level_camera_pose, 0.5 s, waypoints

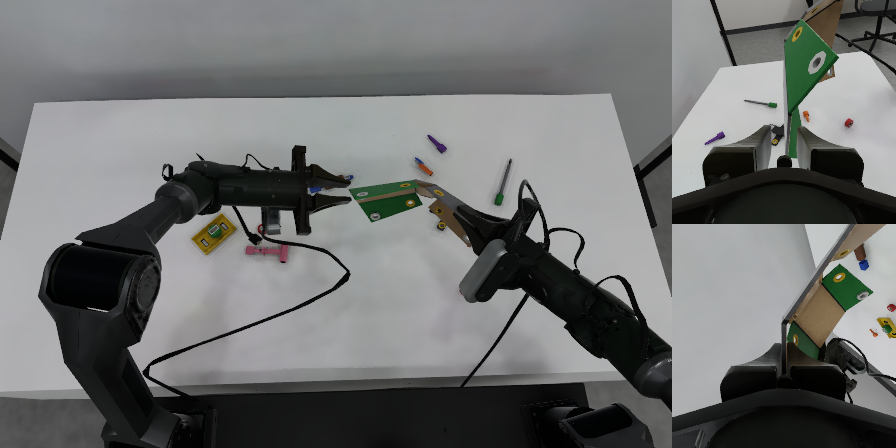R 174 643 276, -59 27 76, -35 76 -54, 3. L -5 716 349, 92 37 12, 7 14 -99, 22. Camera 954, -2 93 38, 100 2 0
R543661319441527576465576446003 L499679337592537512507514401022

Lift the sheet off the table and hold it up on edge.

R544661319441527576465576446000 L503681337592536514509515402022
